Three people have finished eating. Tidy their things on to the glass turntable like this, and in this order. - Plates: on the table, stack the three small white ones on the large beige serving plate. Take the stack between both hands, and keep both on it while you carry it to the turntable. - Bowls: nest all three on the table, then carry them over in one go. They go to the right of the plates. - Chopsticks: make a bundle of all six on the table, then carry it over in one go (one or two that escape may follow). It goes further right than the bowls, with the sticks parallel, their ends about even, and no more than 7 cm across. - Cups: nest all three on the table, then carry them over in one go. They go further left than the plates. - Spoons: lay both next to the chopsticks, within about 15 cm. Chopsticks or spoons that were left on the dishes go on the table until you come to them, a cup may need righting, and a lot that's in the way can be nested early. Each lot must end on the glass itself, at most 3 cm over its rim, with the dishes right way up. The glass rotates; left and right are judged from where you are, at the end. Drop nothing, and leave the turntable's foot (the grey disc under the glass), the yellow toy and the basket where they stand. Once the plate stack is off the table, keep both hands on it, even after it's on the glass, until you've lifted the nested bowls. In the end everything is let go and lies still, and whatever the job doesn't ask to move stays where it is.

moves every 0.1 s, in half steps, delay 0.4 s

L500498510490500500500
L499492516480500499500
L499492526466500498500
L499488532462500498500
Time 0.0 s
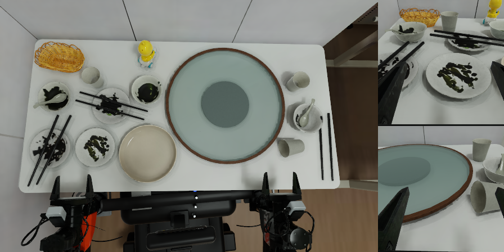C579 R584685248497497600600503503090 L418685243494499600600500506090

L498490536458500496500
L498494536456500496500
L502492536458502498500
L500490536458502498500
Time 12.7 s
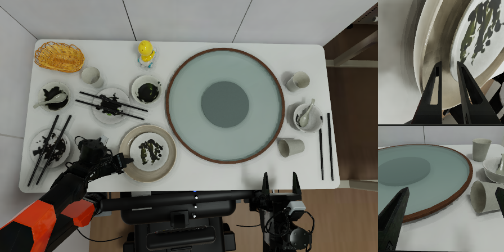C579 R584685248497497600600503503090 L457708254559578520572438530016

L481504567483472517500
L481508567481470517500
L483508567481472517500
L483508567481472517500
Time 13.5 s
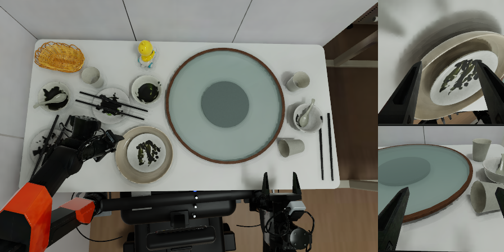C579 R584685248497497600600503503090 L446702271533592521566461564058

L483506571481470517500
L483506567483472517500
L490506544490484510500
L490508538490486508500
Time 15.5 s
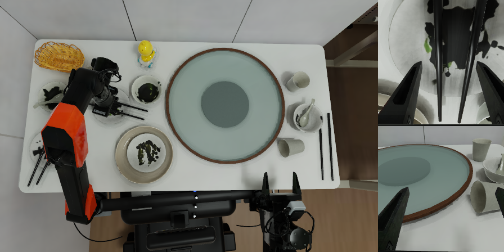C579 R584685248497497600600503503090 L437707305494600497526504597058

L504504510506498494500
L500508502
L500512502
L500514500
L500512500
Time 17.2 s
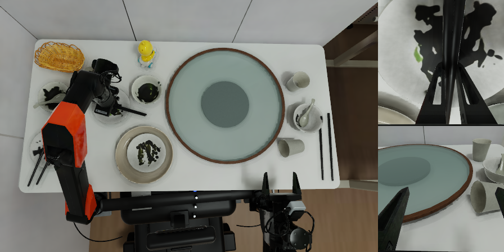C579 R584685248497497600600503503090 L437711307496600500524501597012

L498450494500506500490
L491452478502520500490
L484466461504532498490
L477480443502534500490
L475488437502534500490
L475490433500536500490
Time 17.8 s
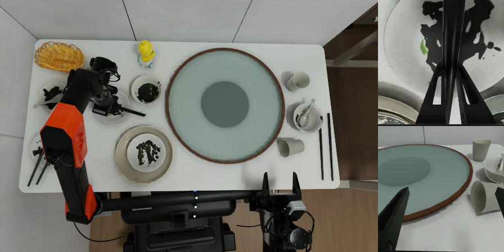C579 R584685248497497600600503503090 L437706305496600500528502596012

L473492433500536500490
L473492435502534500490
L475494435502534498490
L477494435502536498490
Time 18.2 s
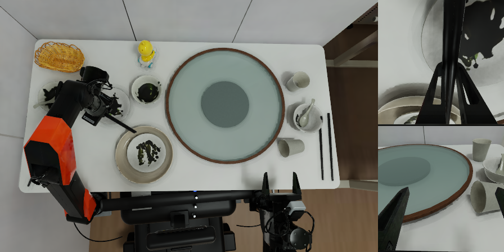C579 R584685248497497600600503503090 L432703295496600500552502585012

L475496435502536500490
L475500435502534500490
L475502435502534500490
L479514441500534500490
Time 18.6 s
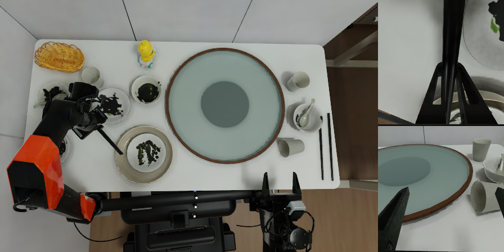C579 R584685248497497600600503503090 L427702283497600501573502568012

L482520449500530500490
L488518463500520498490
L493522480502512498490
L496526492502510500490
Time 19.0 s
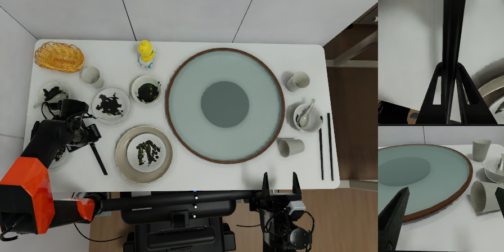C579 R584685248497497600600503503090 L422703271497600502588501547012

L498526492500510500490
L498522494498508500490
L498518494498506500490
L500518496
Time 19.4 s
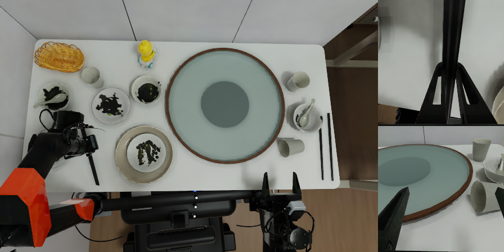C579 R584685248497497600600503503090 L420707265498600503594501534012

L500518496
L500518498
L500518498
L500512498
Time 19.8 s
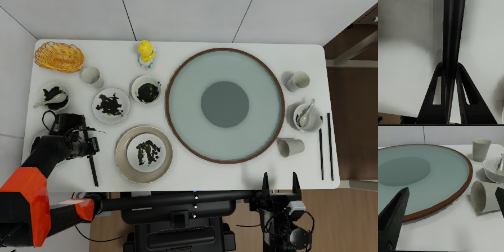C579 R584685248497497600600503503090 L420710264498600503595501530012

L500506498
hold
hold
hold
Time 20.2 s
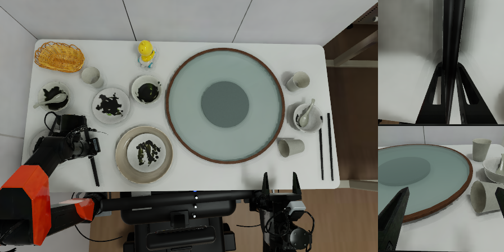C579 R584685248497497600600503503090 L420713264498600504596500530012

hold
hold
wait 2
L500500498500500500514
L500500498500500500507
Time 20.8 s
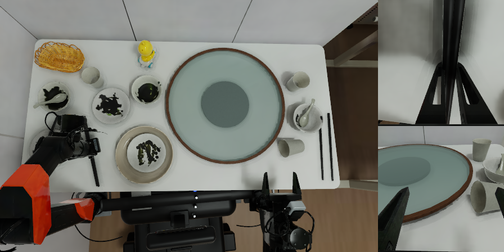C579 R584685248497497600600503503090 L420713264498600503596501529012

hold
hold
hold
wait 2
L496478500500504500540
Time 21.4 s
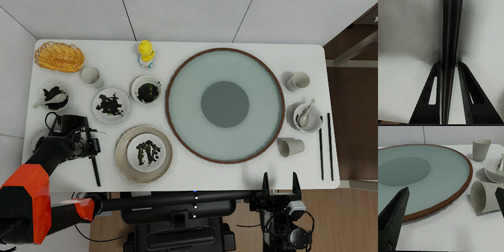C579 R584685248497497600600503503090 L420714264499600503596501529019

L492456500498508500540
L468454505496516500526
L446462508494526500507
L430474507490526500500
L426482507488526501500
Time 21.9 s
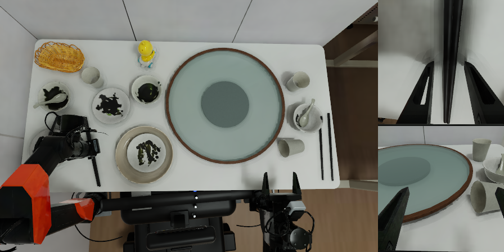C579 R584685248497497600600503503090 L419712263499600501596501527042

L452492506492512502500
L454492504492514500500
L442488503490526500500
L452492504492514502500
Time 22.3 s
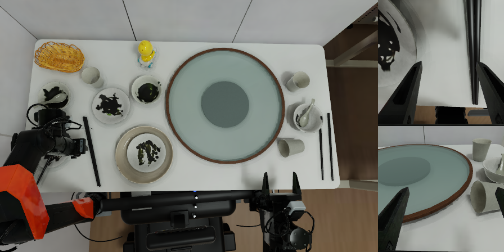C579 R584685248497497600600503503090 L409705264499600497600501506058

L460494504492510502500
L462494502492516500500
L458494504494514500500
L466496502494510502500
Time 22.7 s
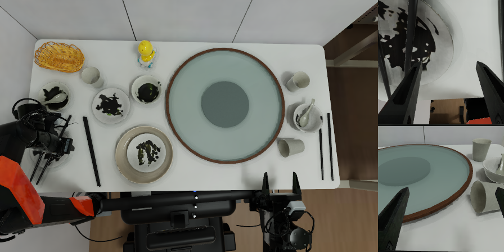C579 R584685248497497600600503503090 L399703264498600492600501491058

L480498503
L486500501496506500500
L484502499496508500500
L482504499496506500500
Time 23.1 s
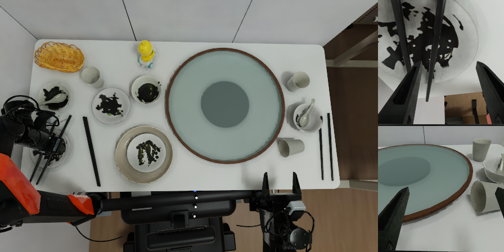C579 R584685248497497600600503503090 L392702265497599488598501480058

L482504499496506500500
L484504501496506500500
L484504499496506502500
L488504499496506502500
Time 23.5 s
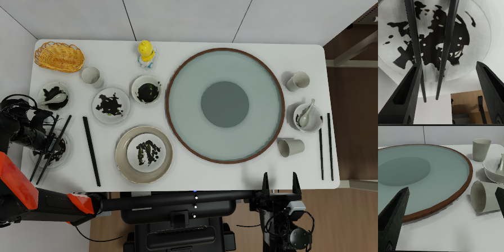C579 R584685248497497600600503503090 L389702265496599486597500475058

L492502502
L496500502
hold
hold
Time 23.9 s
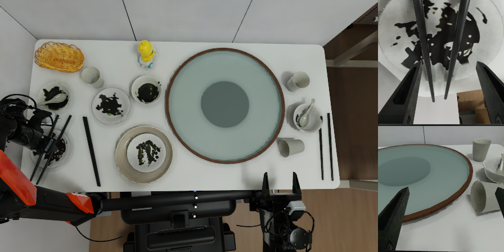C579 R584685248497497600600503503090 L386702265495599484596500471058

hold
hold
hold
L496510494
L493518488500498500500
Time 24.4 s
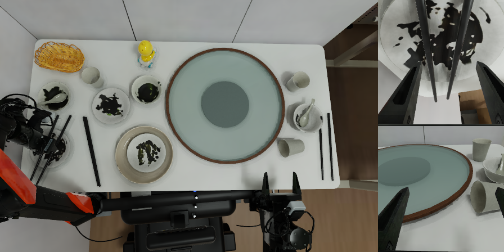C579 R584685248497497600600503503090 L385703265495599484595500470058

L493522486
L495516488
L498514492
L498514496
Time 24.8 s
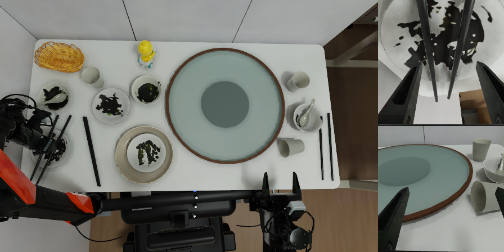C579 R584685248497497600600503503090 L385703265495598483595500470058

L500514496
L500514496
L500514494
L500508496500498500460
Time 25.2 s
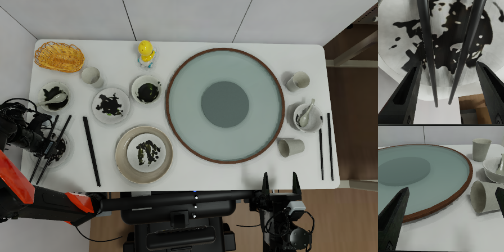C579 R584685248497497600600503503090 L384707263495598483596500471058

L500504498500498500460
L500502500502500500460
L500502500500500500475
L500500498500498500489
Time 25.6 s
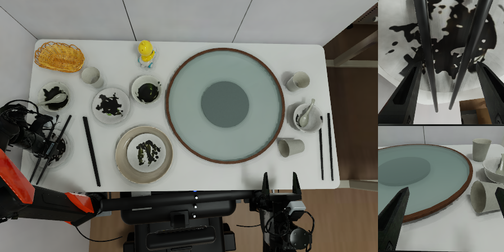C579 R584685248497497600600503503090 L383709262495598483596500471051

L500500498500498500489
L500500500500500500489
hold
hold
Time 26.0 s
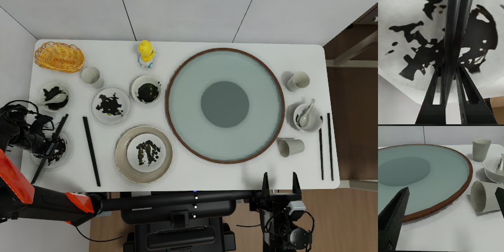C579 R584685248497497600600503503090 L383709262495598483596500471012

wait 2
L506474498500496500490
L510448498500492500490
L536460504502480500490
L560484507504468502490
L548496502502482500490
L548502498500482500490
L562506499502470500490
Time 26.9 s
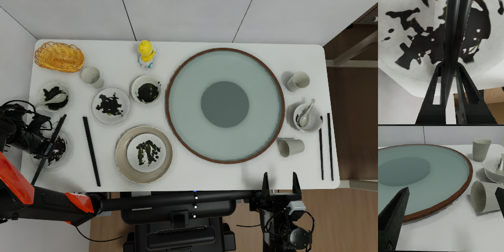C579 R584685248497497600600503503090 L385705261497598481597499478012

L552506498502482500490
L542504498502486500490
L544504502502478500490
L544502502502482500490
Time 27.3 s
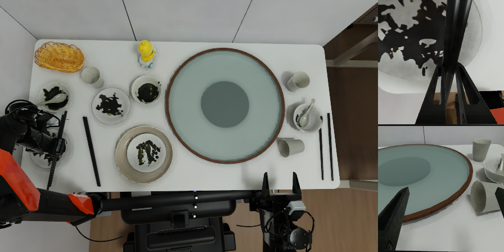C579 R584685248497497600600503503090 L395705262500598481600500499012

L534502502502488500490
L526504501502490500490
L522506501500490500490
L518506501502492500490
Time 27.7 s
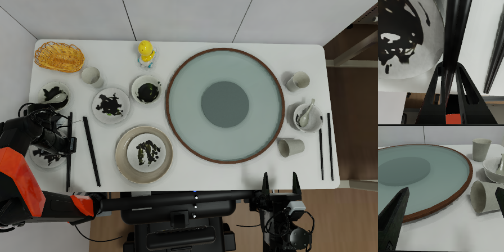C579 R584685248497497600600503503090 L404706261503598481599500514012

L516506501502494500490
L516506501502492500490
L516506501502492500490
L514504501500494500490
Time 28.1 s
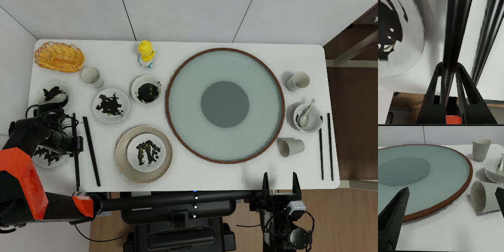C579 R584685248497497600600503503090 L409707261504598481597500522012

L510502500
L504500502
hold
hold
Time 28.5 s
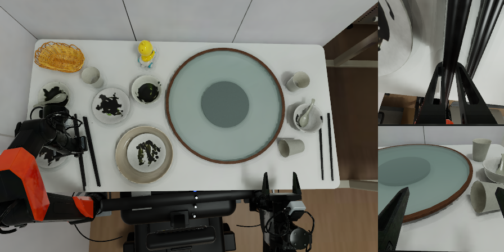C579 R584685248497497600600503503090 L412709261505598482596501528012

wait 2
L504506502502494500490
L506514500502490500490
L506514496500492500490
L504514496
L502514498
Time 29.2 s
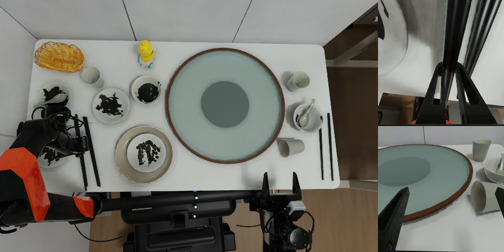C579 R584685248497497600600503503090 L413709261505598482596501530012

L500516500
L500514500
L500508498
L500504498
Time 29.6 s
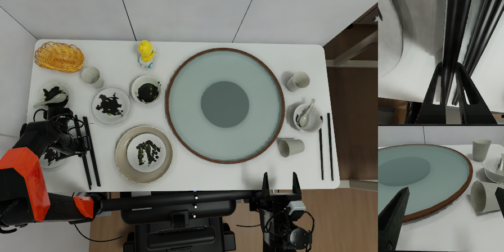C579 R584685248497497600600503503090 L414711261506598483594500534012

hold
hold
L500502500500500500514
L500502500500498500507
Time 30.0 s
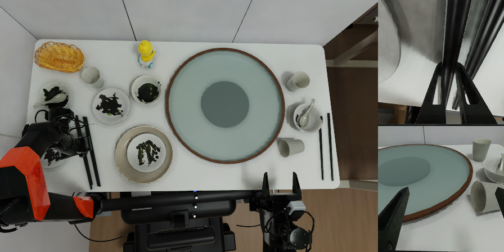C579 R584685248497497600600503503090 L414713261505599484594500534012

hold
hold
hold
hold
hold
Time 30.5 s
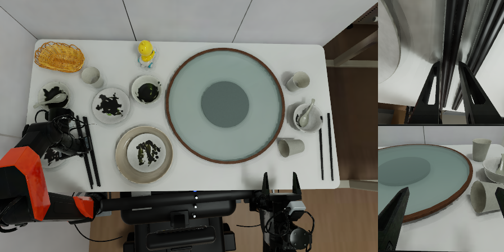C579 R584685248497497600600503503090 L414713261505599484594500534019

R502498510488500499500 L498480502500504502505
R501496518478500499500 L496462504502508506505
R501492528466500498500 L492466502507520512500
R502490534460502498500 L488478497511530519500
R502490536458502496500 L486484489511532521500
R504492536458502498500 L487490487511532521500
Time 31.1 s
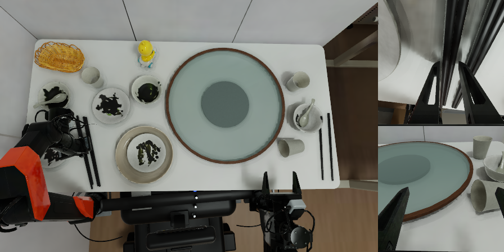C579 R584685249497502600600503503090 L414712261505598483594501534021

R508490536458504498500 L487492485511532521500
R504490536458502498500 L487492485511534521500
R494490536458496498500 L487492485511534521500
R498490536458498498500 L487492485511532521500
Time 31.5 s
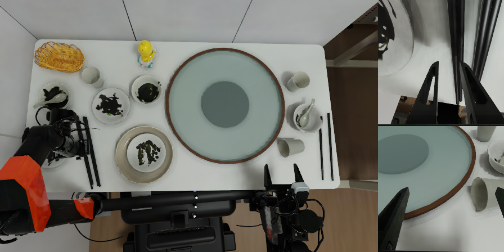C579 R584683255498528596600502502090 L411708260490599488598512515022

R518492549470506499460 L487492485511530519500
R533496562482512499460 L489492485509528516500
R534502550490512500460 L490494490507520512500
R540508544496510500476 L492494492507518512500
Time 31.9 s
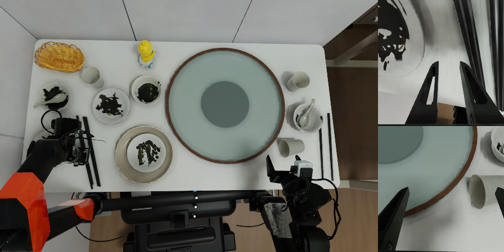C579 R585682262499554584600501501090 L408708257474597498596526494022

R552514542498512500489 L492494492507518512500
R562520543498518502500 L492494490507520512500
R543518530496512502500 L494494494506514508500
R541522528496510500500 L494494494506514508500
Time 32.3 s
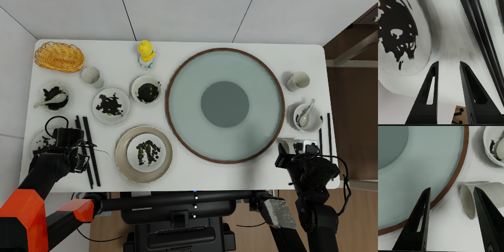C579 R590682272504565576600500495039 L405707255465593508591536479022

R548524536498512500500 L490494494507518512500
R558530541498516502500 L490496490507520514500
R541526526496510502500 L494496492506514508500
R539528528496510502500 L494496494506514508500
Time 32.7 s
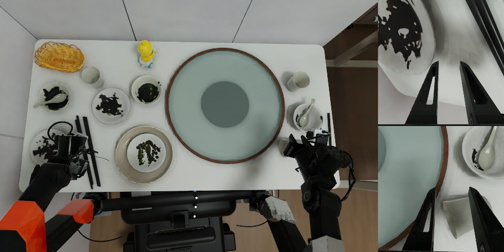C579 R600684279510565575599500487032 L404706254459590515585543470022

R544528536498512500500 L492494494507518512500
R548532536498512500500 L492496492507518512500
R539528528498510502500 L494496492506514508500
R529524523498508502500 L494496496506510508500
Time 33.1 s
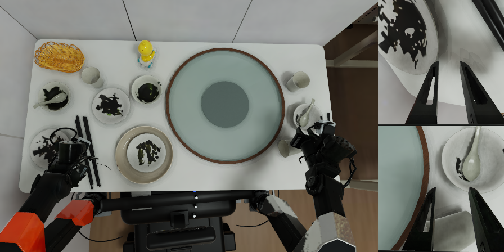C579 R609688286516565574598500479032 L402706252455586523578550462022

R523522521498506500500 L494498498506510508500
R519518519498506500500 L496500498504510506500
R515514515 L496498498504506504500
R511510513500504500500 L496496498504504504500
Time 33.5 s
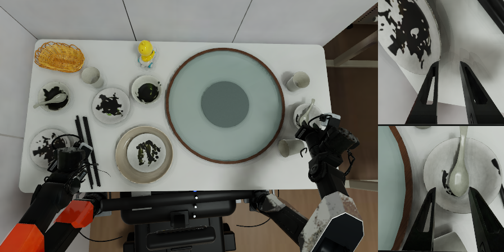C579 R616693292520566572596500473032 L401706251452582530570557456022

R512510511 L496498498502506504500
R510508510500504500500 L496498500502506504500
R510510510 L496498500
R509508512 L496498498502504504500
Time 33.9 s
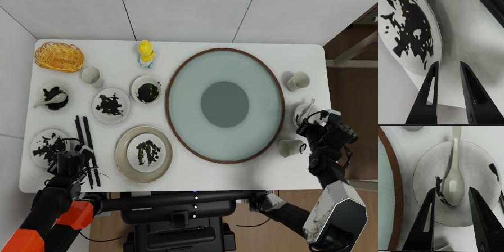C579 R620697295523567571595500470032 L400706251451580535565560453022

R508506508 L496498498
R506502504
R504498502
hold
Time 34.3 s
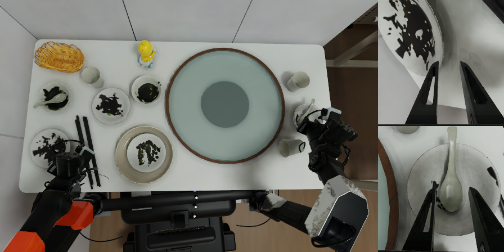C579 R621698297524567570595500468032 L400706251451579537562561451022

hold
hold
hold
hold
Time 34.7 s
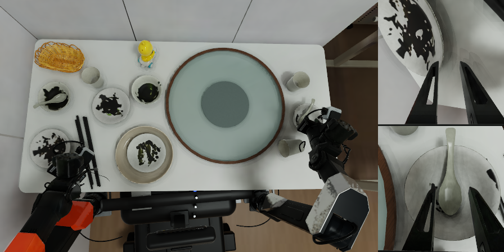C579 R622699298524567570594500467032 L400706251451578538561562451022

hold
L494508506
L487516511
L486518509
L490516506
L492514504
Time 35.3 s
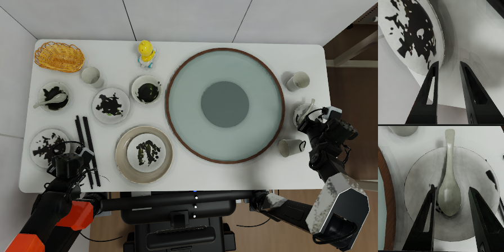C579 R622699298525567570594500467032 L399706251450578538561563451022

L494514504
L494516504
L494516506
L494516504
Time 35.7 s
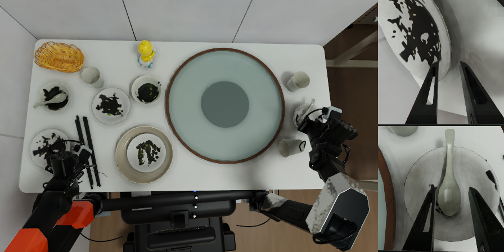C579 R622699298525567570594500467032 L397708253450577539560564452022

L496510502498500498477
L500506500498500498477
L500504500500500498490
L502506498498500498493
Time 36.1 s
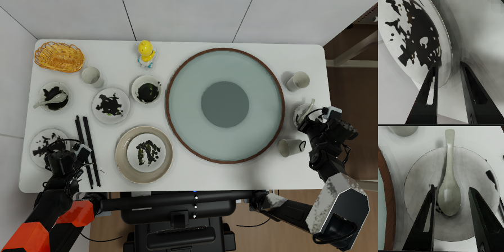C579 R622699298525567570594500467032 L395710254449577539560564452022

L502506498498500498493
L504504498496500498493
L504504496
L502504496
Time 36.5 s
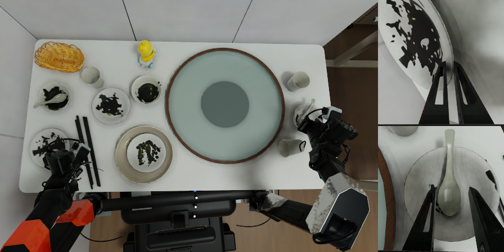C579 R622699298525567570594500467032 L395710255449576540560565453008

L502506496
L502504496
L502504496
L502504496
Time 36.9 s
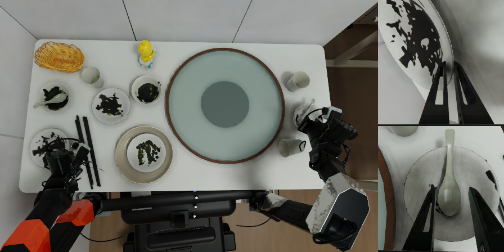C579 R622699298525567570594500467032 L395710255449576540561564453008

L502504496
L502504496
L500474496
L500444496
L512420503504508500493
L518406511512512505493
L541426514518520505494
L562452511518528505500
